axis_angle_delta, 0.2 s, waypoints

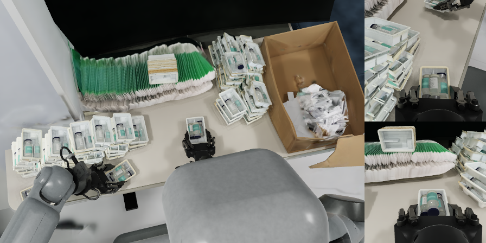R 476 -126 33, 86 -9 -50, -11 -99 -1, 60. L 386 150 29, 23 -55 -80, -92 -38 0, 60. Camera -18 38 1350, 38 -9 -92, -23 -97 0

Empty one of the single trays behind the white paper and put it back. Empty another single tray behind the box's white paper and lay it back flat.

right position: 0.5 -1.7 1.5; rotation: -0.87 -0.31 -0.39 0.8; gripper: 5.8
left position: 0.1 -0.3 1.2; rotation: -0.72 -0.53 0.44 0.6; gripper: 5.7
